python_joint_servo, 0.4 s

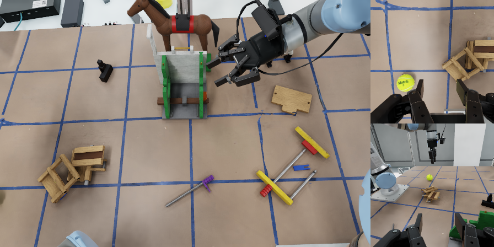R joints 83 -68 86 -60 -31 -139, 536 -74 281, -28 90 -34, 96 28 -6, 55. L joints -46 -76 -119 -75 89 43, 363 536 227, 0 -1 -100, 1 -100 1, 56. Camera 175 -20 791, 40 4 -91, -2 -100 -5
right.servo_j([1.453, -1.195, 1.509, -1.044, -0.542, -2.428])
right.gripper.move(0.055)
left.servo_j([-0.805, -1.324, -2.073, -1.310, 1.559, 0.755])
left.gripper.move(0.056)

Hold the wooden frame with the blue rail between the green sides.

right.servo_j([1.837, -0.935, 1.230, -1.403, -0.745, -2.032])
right.gripper.move(0.056)
